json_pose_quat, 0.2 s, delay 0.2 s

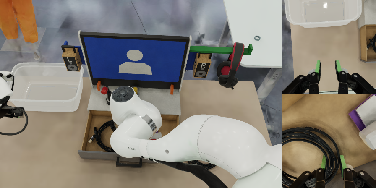R 465 16 34, 0 0 -100, -50 -87 0, 26. L 455 390 261, 39 -1 -92, -4 -100 -1, 31. Camera 24 -54 1009, 58 2 -82, 3 -100 0
{"right": {"position": [0.465, 0.016, 0.034], "rotation": [0.001, -0.966, 0.259, 0.002], "gripper": 0.026}, "left": {"position": [0.455, 0.390, 0.261], "rotation": [0.000, 0.980, -0.018, 0.200], "gripper": 0.031}}

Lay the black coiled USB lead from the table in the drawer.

{"right": {"position": [0.466, 0.015, 0.025], "rotation": [0.000, -0.966, 0.259, -0.002], "gripper": 0.000}, "left": {"rotation": [0.000, 0.980, -0.018, 0.199], "gripper": 0.030}}
